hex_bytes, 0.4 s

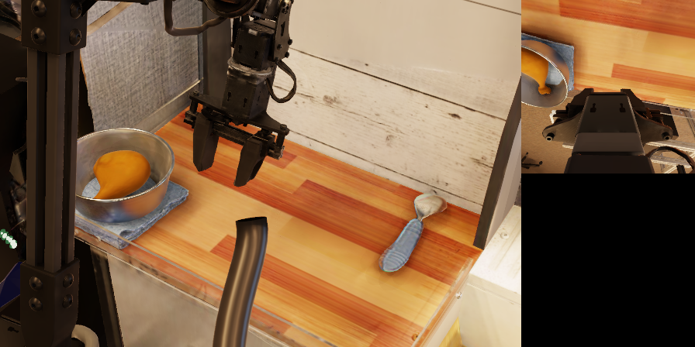R -32 464 588, -22 95 -22, 89 11 -45, 36. Camera 551, 0 63 78, 100 0 0

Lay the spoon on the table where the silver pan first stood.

87EA367C07C68BA80C569
